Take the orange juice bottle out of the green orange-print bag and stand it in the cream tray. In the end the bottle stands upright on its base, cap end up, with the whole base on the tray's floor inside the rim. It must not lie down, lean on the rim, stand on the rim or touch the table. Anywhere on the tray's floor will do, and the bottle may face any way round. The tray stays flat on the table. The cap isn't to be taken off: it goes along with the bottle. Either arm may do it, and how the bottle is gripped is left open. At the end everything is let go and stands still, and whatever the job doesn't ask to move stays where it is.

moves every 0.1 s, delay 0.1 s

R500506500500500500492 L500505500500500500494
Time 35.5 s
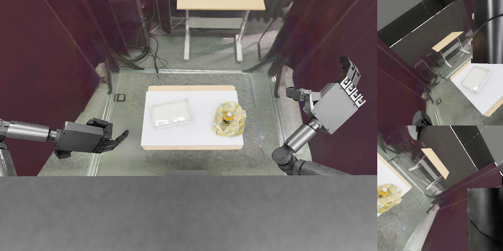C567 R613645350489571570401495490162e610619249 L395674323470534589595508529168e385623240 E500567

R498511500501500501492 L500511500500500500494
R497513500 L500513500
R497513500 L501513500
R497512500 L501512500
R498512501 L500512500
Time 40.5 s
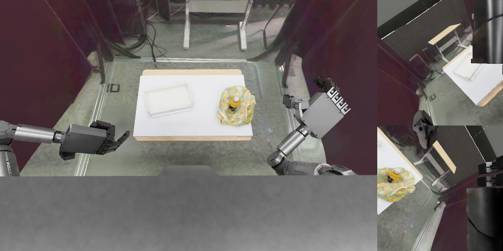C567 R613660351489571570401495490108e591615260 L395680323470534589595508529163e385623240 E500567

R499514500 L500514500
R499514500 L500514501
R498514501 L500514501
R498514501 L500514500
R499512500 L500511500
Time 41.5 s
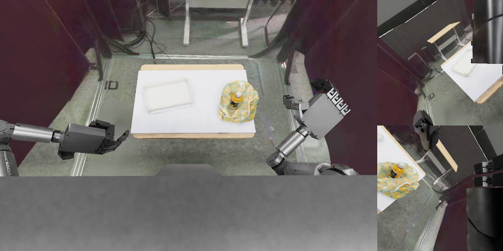C567 R613660350489571570401495490098e592615260 L395678323470534589595508529163e385623240 E500567

R499515500 L500514501
R499515500 L500514501
R500512500 L500511500
R500512500501500500492 L500511500
R500513500500500500492 L500513500
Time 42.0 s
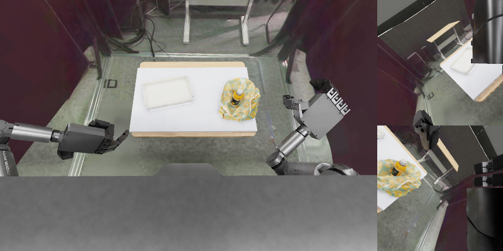C567 R613660350489571570401495490096e591615260 L395677323470534589595508529163e385623240 E500567

R500515500 L500514500
R499514500 L501513500
R499515501 L500514501
R500515501e504518499 L500514500
R500515500e505518498 L500514500
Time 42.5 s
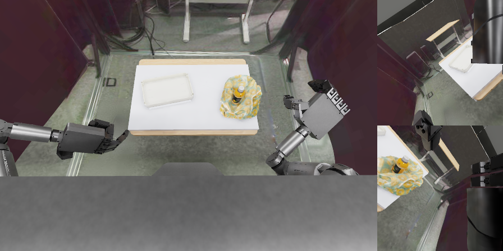C567 R612660350489571570401495489091e592615261 L395676323470534589595508529163e385623240 E500567

R501512499 L500511500
R501511500501500500491 L500510500
R500511500501500500491e502515497 L500510500
R499511500e502514495 L500511501
R500508500 L500508500
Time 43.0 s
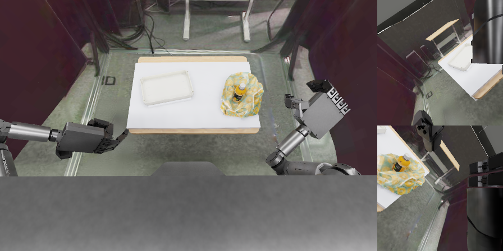C567 R613660351488570571401494489083e592615261 L395676323470534589595508529163e385623240 E500567

R500508500 L501507500
R500508500e500508503 L500507500
R500507501 L500507501
R500506500 L500506500
R499505500 L500505500
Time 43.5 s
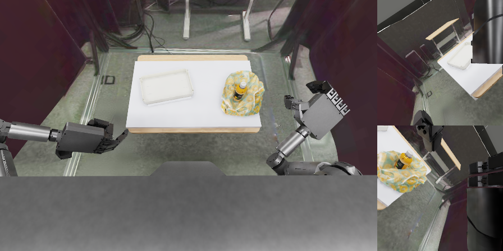C567 R613661350488570570401494489083e592615262 L395675323470534589595508529163e385623240 E500567

R500506500 L500506500
R500504501 L500504500
R500504501 L500505501
R500503500 L501504500
R499504500 L500504500
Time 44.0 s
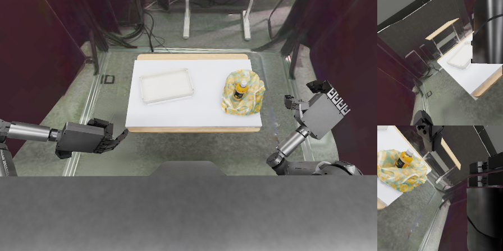C567 R613661350488570570401494489083e592615262 L395675323470534589595508529163e385623240 E500567

R499503500 L500503500
R500503500 L501503500
R500503500 L500503500
R500503500 L500503501
R500503500 L500503501
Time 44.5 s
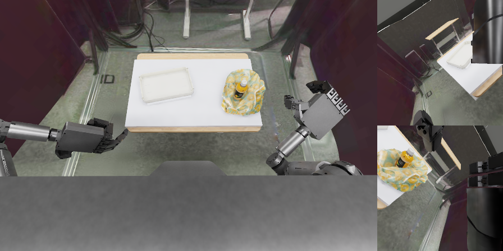C567 R613661350488570570401494489083e592614262 L395675323470534589595508529163e385623240 E500567

R500502500 L500503500
R500503500 L500503500
R500503501 L500503500
R500503501 L500504500
R500502500 L500503500
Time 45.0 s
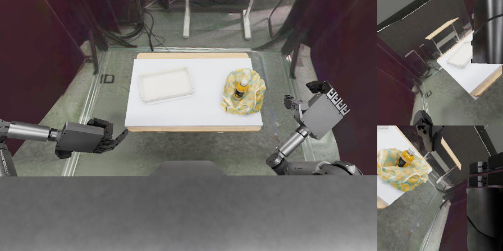C567 R613661350488570570401494489083e592615262 L395675323470534589595508529163e385623240 E500567

R500502500 L500502500
hold
hold
hold
hold
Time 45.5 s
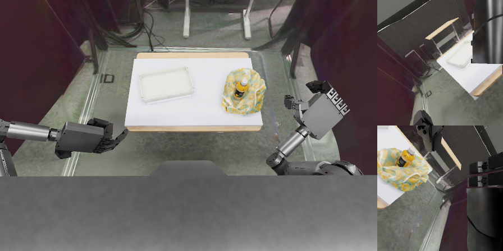C567 R613661350488570570401494489083e593615262 L395674323470534589595508529163e385623240 E500567

R502501499500501500500e500501499
R511502496499502498500e504503496
R521503492499504496500e509506492
R530503488498506496500e514508488
R538504485498507495500e518510481
R543503481497507494500e520510476
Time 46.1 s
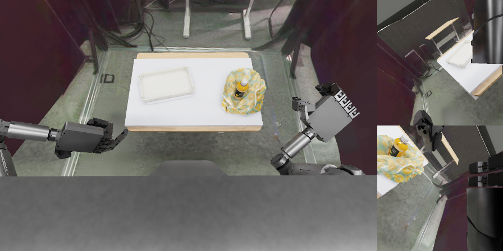C567 R623661347497572569400500496083e598617259 L395674323470534589595508529163e385623240 E500567

R545504476496506493500e524511468
R545503471496506493500e525507468
R542504470494505493500e527505467
R538504468493504495500e529501464
R532505466491503495500e532497463
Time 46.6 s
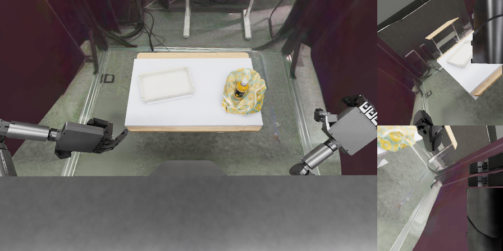C567 R647663333515577562401513508083e611621244 L395674323470534589595508529163e385623240 E500567

R522508465489500496500e534493464
R515511465488498497500e533490463
R512513463486497498500e531487465
R505516460485497500500e530484466
R500518458484497501500e528481469
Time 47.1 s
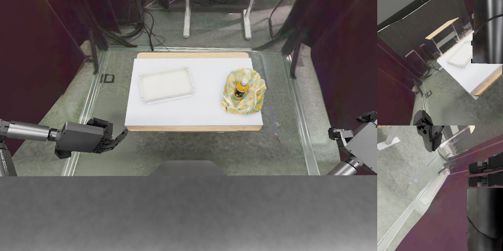C567 R657668314519588543402520503083e628616225 L395674323470534589595508529163e385623240 E500567

R495519457482496502500e526479472
R492519456482496503500e524478475
R491518456483496503500e521479480
R490516458484496503500e518480484
R491514462486497503500e515482488
